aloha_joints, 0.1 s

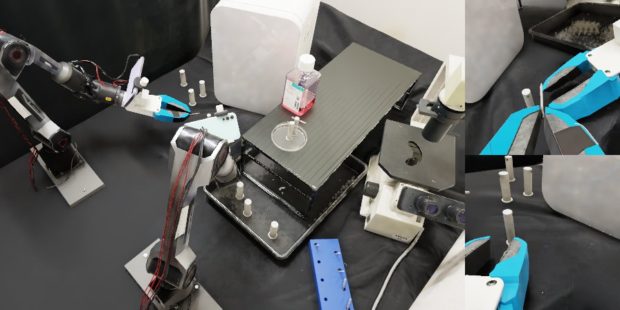R joints 20 117 -42 -45 -52 150, 399 48 31, 52 76 -39, 83 -56 2, 27. L joints 14 84 -17 69 -52 116, 356 105 93, 67 -62 -40, -72 -68 -14, 3. Camera -108 -562 904, 44 44 -79, 71 -71 0
[0.239, 1.472, -0.303, 1.206, -0.915, 2.026, 0.02, 0.346, 2.034, -0.726, -0.792, -0.913, 2.617, 0.19]

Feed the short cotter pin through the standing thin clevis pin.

[0.224, 1.505, -0.282, 1.143, -0.879, 1.999, 0.00, 0.359, 2.057, -0.737, -0.756, -0.934, 2.622, 0.20]
